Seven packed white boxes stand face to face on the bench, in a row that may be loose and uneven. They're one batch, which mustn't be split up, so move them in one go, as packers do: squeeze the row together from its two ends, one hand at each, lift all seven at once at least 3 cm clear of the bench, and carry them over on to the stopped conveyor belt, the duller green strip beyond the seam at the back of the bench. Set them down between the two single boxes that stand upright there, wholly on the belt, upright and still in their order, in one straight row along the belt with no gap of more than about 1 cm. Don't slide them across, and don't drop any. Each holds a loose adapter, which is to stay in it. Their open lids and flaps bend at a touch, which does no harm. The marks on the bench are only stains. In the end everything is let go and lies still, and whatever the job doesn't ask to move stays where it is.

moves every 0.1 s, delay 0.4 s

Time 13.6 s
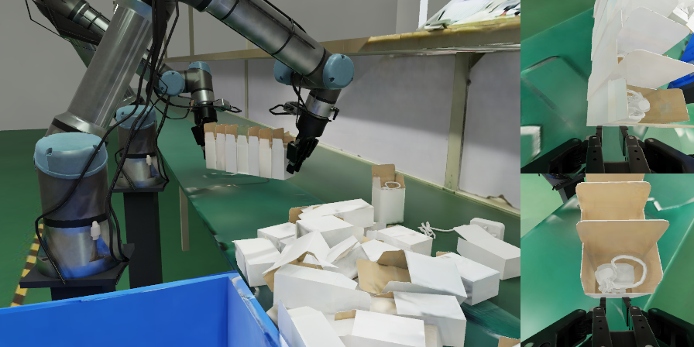C513 R521573568468592522556500583026 L458573610514587452448465422026

R497498503 L502498499
R497498503 L503498499
R497499504 L503498499
R497499504 L503498499
R497499504 L503498499
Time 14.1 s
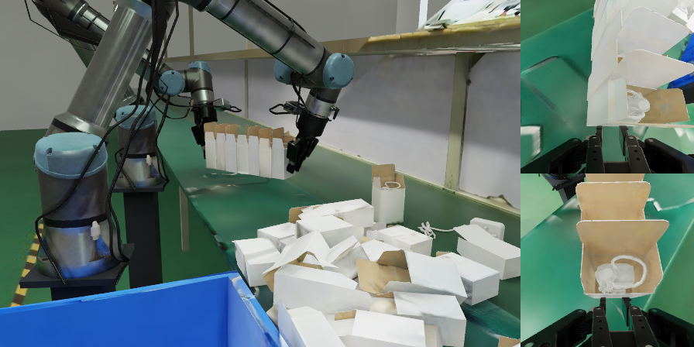C513 R521573568468592522556500583026 L458573610514587452448465422026

R497499503 L503498499
R501499502500501500500 L509498501500502499500
R505499500500503500500 L515498503500503499500
R513499497500506500500 L528498506500506499500
R520499494501508500500 L539498508500509498500
R528499491501512500500 L554498512500512498500
R535499489501515500500 L565498514500515499500
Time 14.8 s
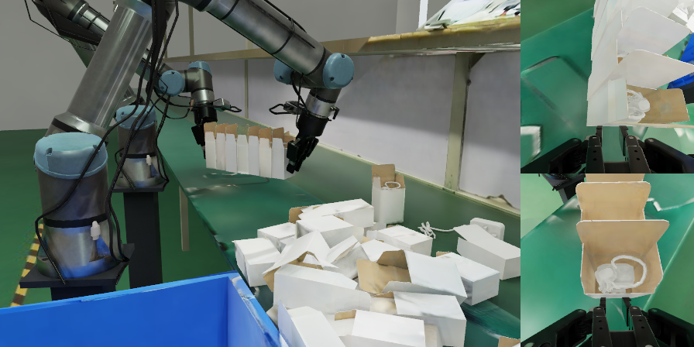C513 R521573568468592521557500582026 L458573610514587452448465422026

R540499487501517500500 L575499516500517499500
R542500487501518501500 L581499517500519499500
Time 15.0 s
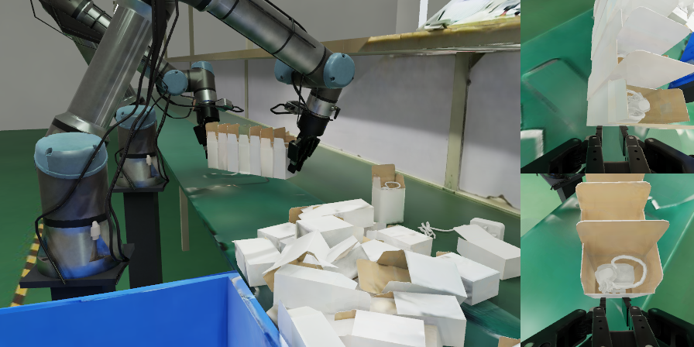C513 R522572567469592522558500581026 L461573611513587452446465423026

R543500487501519501500 L584500517499519499500
R543500487501519501500 L585500516499520499500
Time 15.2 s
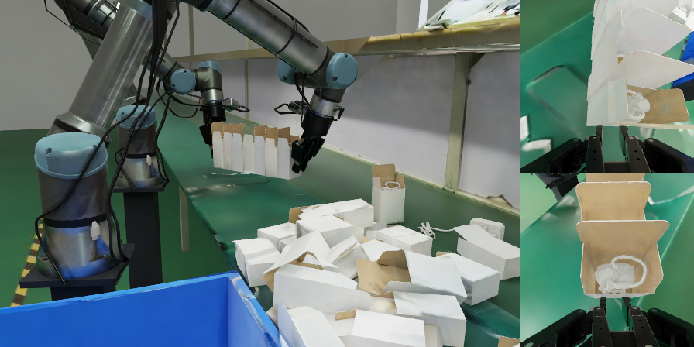C513 R525572566470593523561500580026 L464573612511587452444465425026

R543500488501519501500 L587500515499520499500
R543500489501519501500 L587500514499520499500
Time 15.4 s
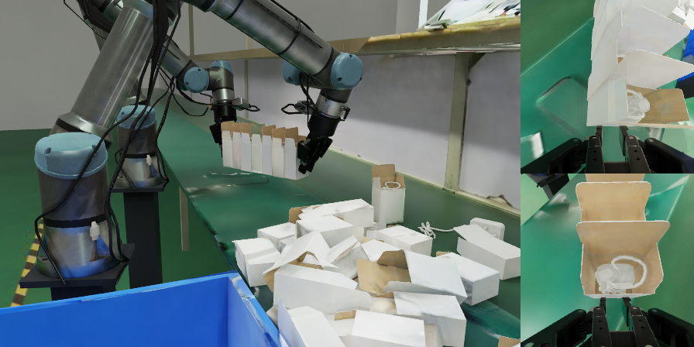C513 R531572564472593525567500574026 L474572614507587451438466430026

R542499490501519501500 L588500513500520499500
R542499491501519500500 L588500512500520499500
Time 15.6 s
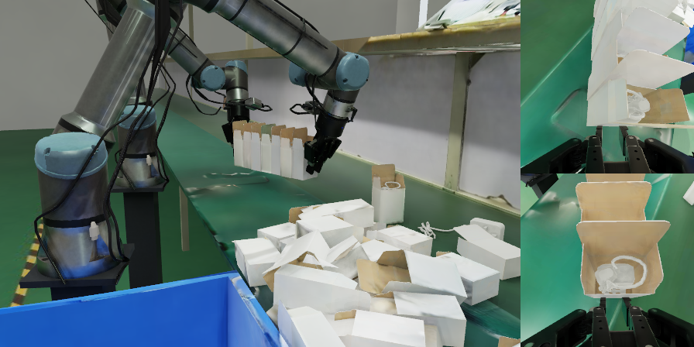C513 R536572562474593528573500569026 L484572617504587451433466435026

R541499492501520500500 L589500510500520500500
R541499492501520500500 L589500509499520500500
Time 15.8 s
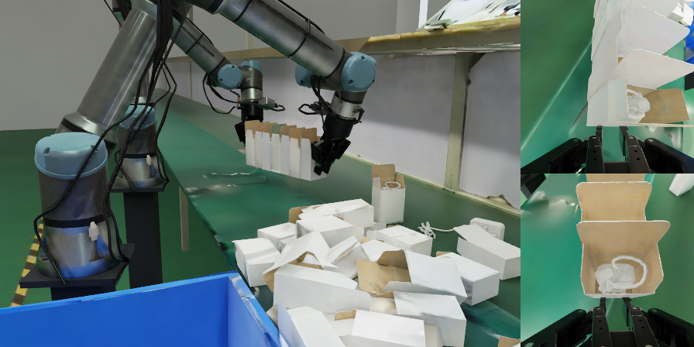C513 R541572560476593530578500563026 L494572619500587450427466441026

R537502494501518500500 L582503507499518500500
R534504496501516500500 L575505506499516500500
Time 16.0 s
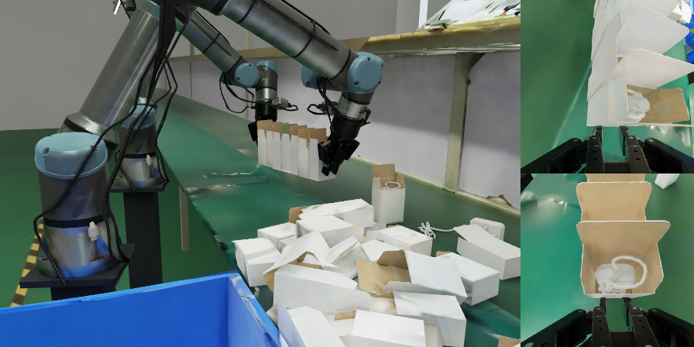C513 R547572558479592532583500556026 L504572621496587450423466447026

R528513498501513500500 L562514503499513500500
R522520499501510500500 L550521502499511500500
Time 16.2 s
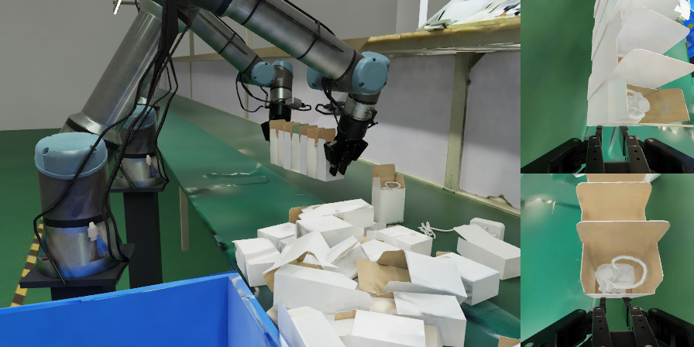C513 R552572557482593533587500549026 L514572623492587451419466453026

R515529501501507500500 L535530500500508500500
R509535502501504501500 L522537498500505500500
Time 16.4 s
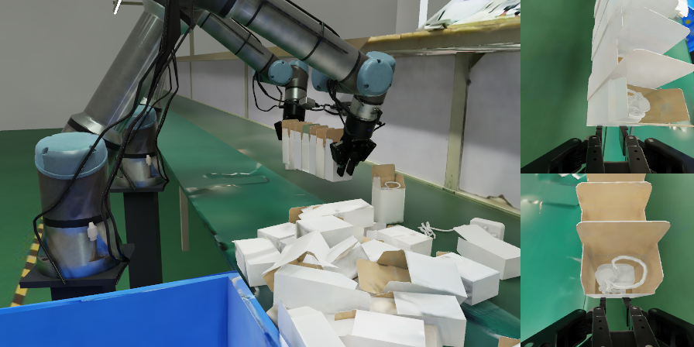C513 R556572555484593535591500542026 L525572624488587452415466460026

R504535503 L512537497500503499500
R501533503 L507534497
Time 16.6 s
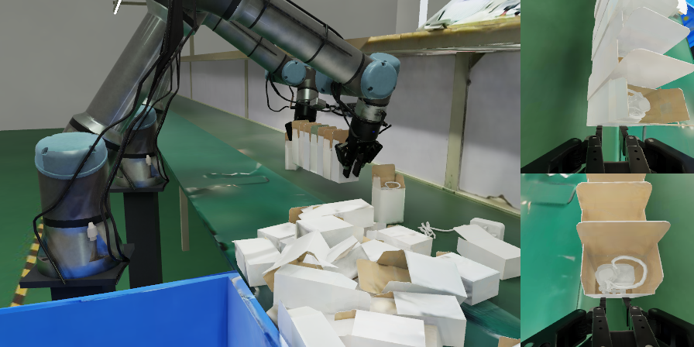C513 R559573555486593535593500537026 L531573625485587452413465464026

R500527504 L504527497
R499521504 L502522496
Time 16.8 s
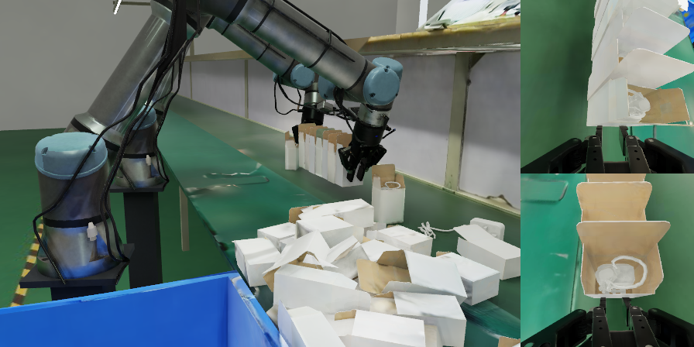C513 R562577554488593536594499533026 L537576626483587453412465468026

R499514504 L501514496
R499508504 L501509496
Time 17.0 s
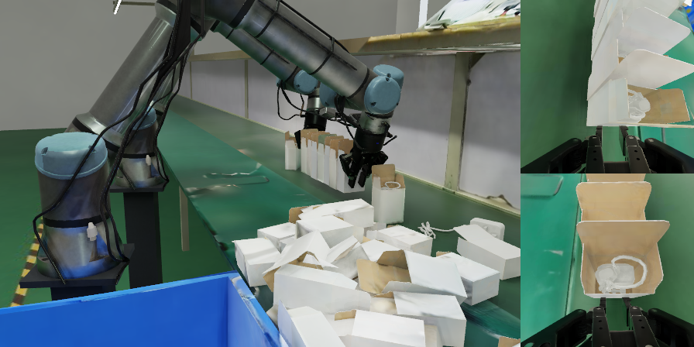C513 R563581554488592536595500532026 L539581626483587454411466469026

R499504504 L501505496
R499502504 L501503496
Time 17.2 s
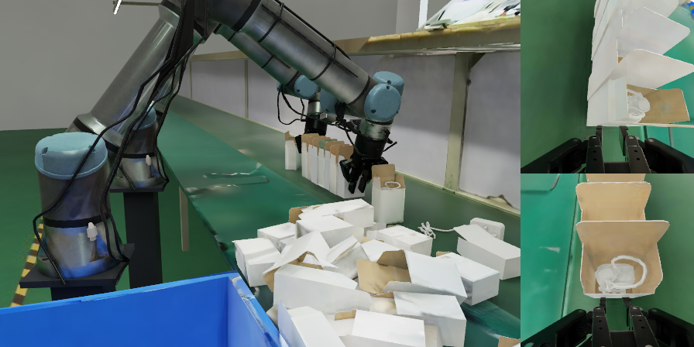C513 R563585554488592536595500532026 L539584626483587454411466469026

R499501504 L501502496
R499501504 L501502496
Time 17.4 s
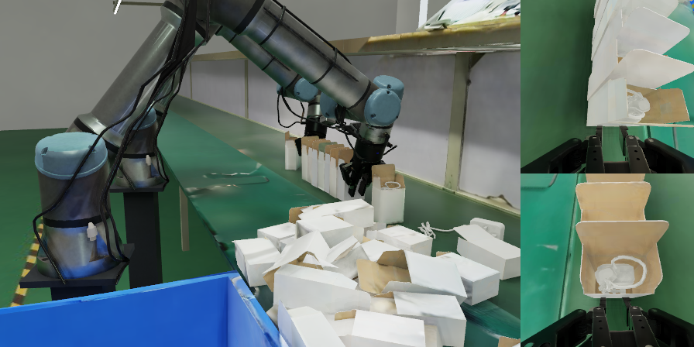C513 R564586554488592536595500532026 L539586626483587454411466469026

R498500504 L501502496
R498500504 L501501496
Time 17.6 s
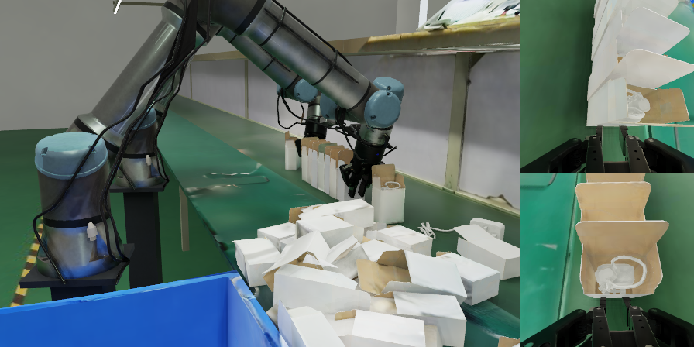C513 R564587554488592536595500532026 L539587626483587454411466469026

R498500504 L501501496
R499500504 L501501496
R499500504 L501501496
R499499504 L501501496
R499499504 L501501496
R499499504 L501501496
R500499501 L500501499
R501500498 L499501502
R502497494 L498498506
R503494491 L496495510
R503479488 L495481511
R503465487 L494467511
R497448487500500499520 L489449508500500500520
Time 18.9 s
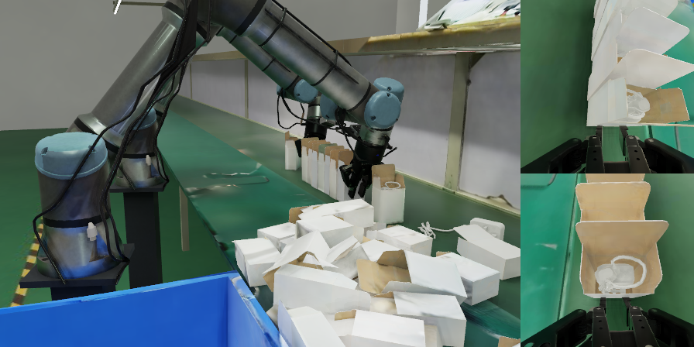C513 R563587554488592536595500532026 L539587626483587454411466469026

R491434487500500499520 L484436505500500500520
R480427485500500499540 L474429499500500500540
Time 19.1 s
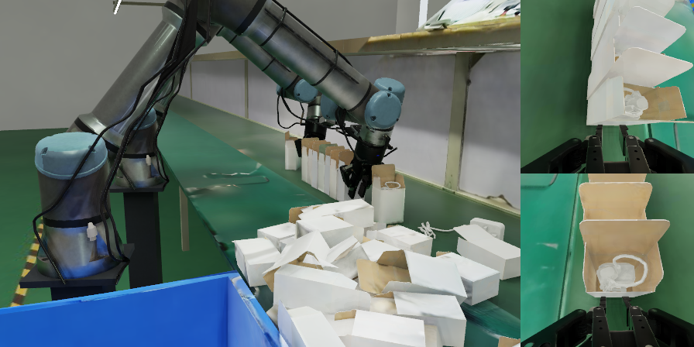C513 R564587553487592537595500532026 L539587627483587453411466470026

R471425483500500499540 L466426495500500500540
R463432482500500500540 L459433491500500500540
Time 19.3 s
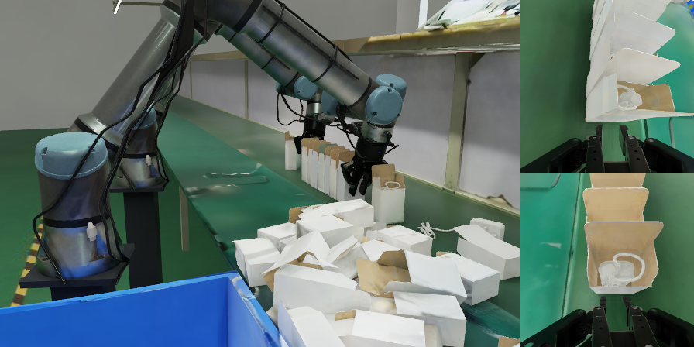C513 R564584552487592537595501532026 L538583628483587453411466470026

R458439482500500500540 L454441489500500501540
R462453484500500500527 L459455489500500501525
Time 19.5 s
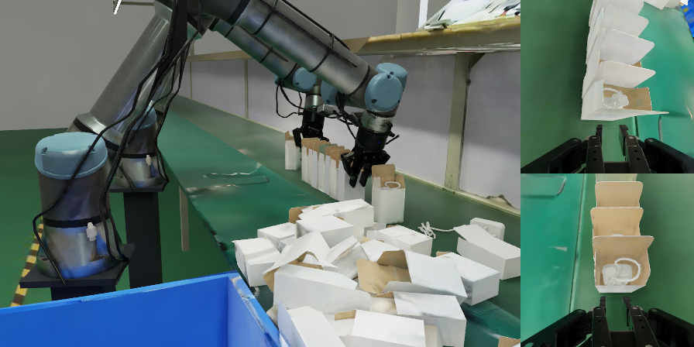C513 R563579550487592537595500532026 L537578629483587453411466470026

R467466487500500500520 L465467490500500501520
R478478491500500500507 L476480493500500500507
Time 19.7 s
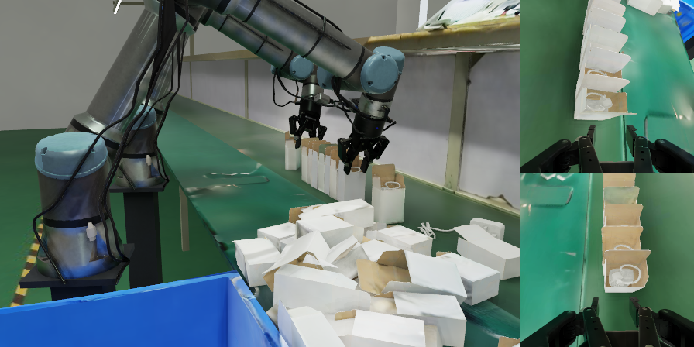C513 R560567548488592537595500532053 L533567628483587453411466470054

R486487494 L485489495
R493493497 L491495497
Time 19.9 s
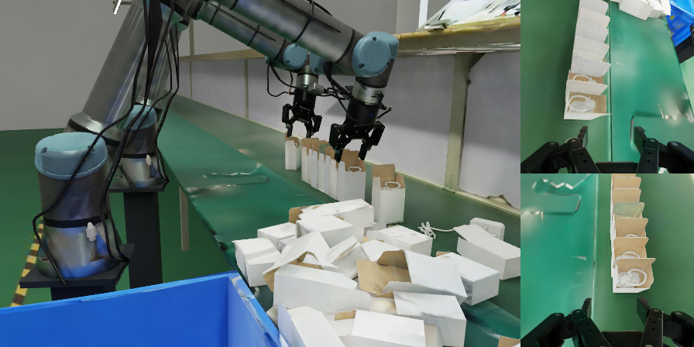C513 R555560546488592537595500532073 L528559627483587453411466470073

R497497498 L496498498
R499498499 L498500498
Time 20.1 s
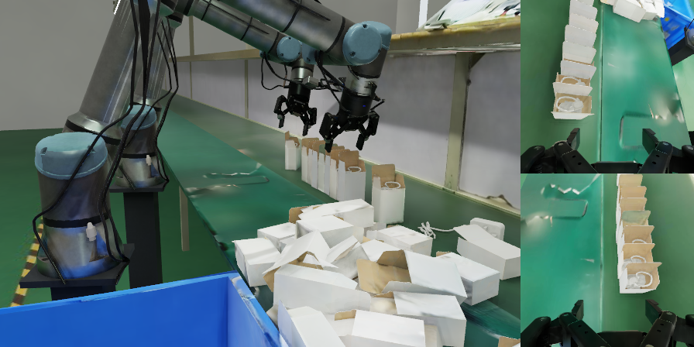C513 R551555544488592537595500532087 L523555626483587453411466470086

hold
hold
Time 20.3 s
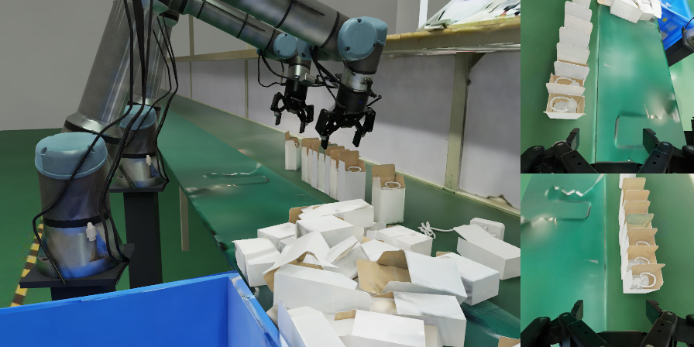C513 R549553544487592537595500532087 L521553626483587453411466470087

hold
hold
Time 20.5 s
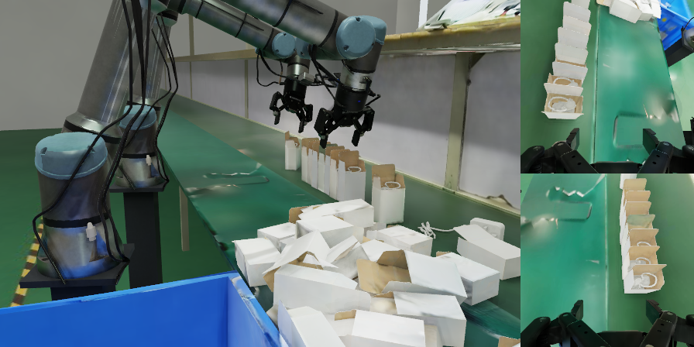C513 R548553543487592537595500532087 L521553625483587453411466470087

hold
hold
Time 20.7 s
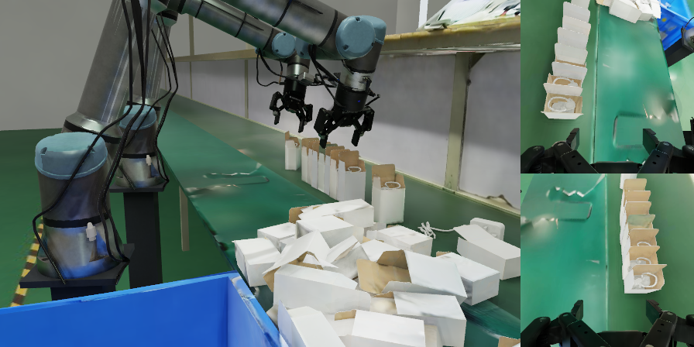C513 R548553543487592537595500532087 L520553625483587453411466470087

hold
hold
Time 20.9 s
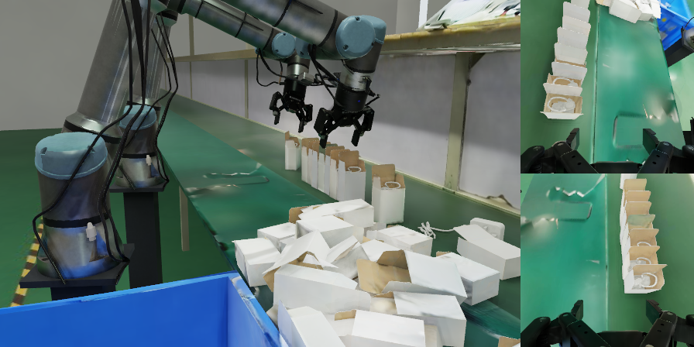C513 R548553543487592537595500532087 L520553625483587453411466470087

hold
hold
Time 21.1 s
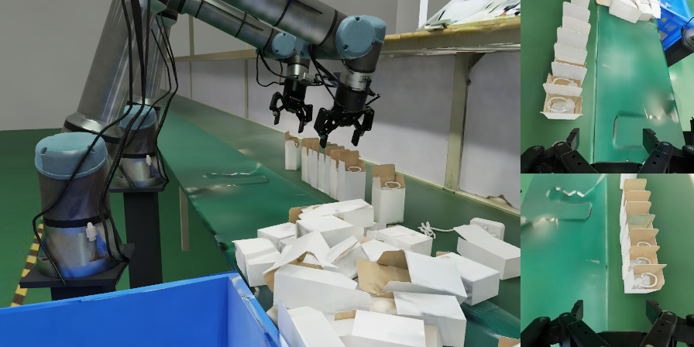C513 R548553543487592537595500532087 L520553625483587453411466470087

hold
hold
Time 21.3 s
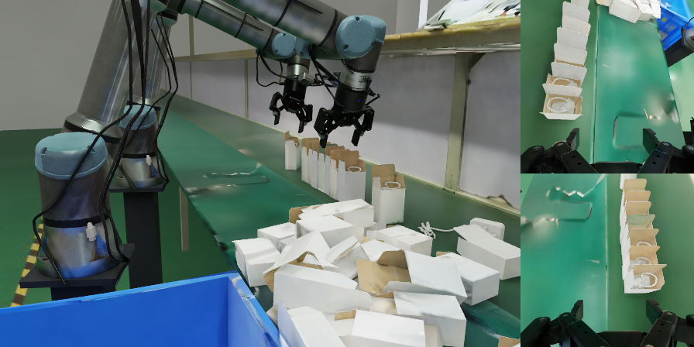C513 R548553543487592537595500532087 L520553625483587453411466470087

hold
hold
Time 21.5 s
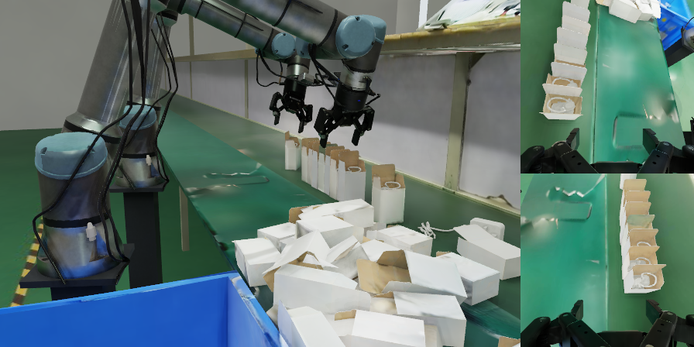C513 R548553543488592537595500532087 L520553625483587453411466470087

done
